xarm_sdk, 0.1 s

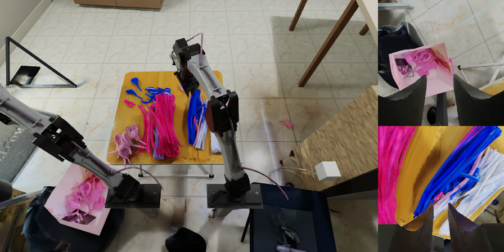R 415 -20 163, 22 12 -97, 45 -89 0, 18. L 220 609 273, 26 44 -86, 87 -50 0, 35. Camera -187 -39 914, 50 2 -87, 0 -100 -2
right.set_servo_cartesian([415.1, -19.8, 162.7, -179.8, -14.3, 26.8])
right.set_gripper_position(180)
left.set_servo_cartesian([220.1, 609.5, 273.3, 179.9, -30.7, 60.1])
left.set_gripper_position(343)

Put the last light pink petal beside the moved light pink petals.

right.set_servo_cartesian([386.2, 16.4, 156.5, -179.2, -14.0, 31.8])
right.set_gripper_position(189)
left.set_servo_cartesian([220.1, 609.3, 273.3, 179.9, -30.7, 60.1])
left.set_gripper_position(353)
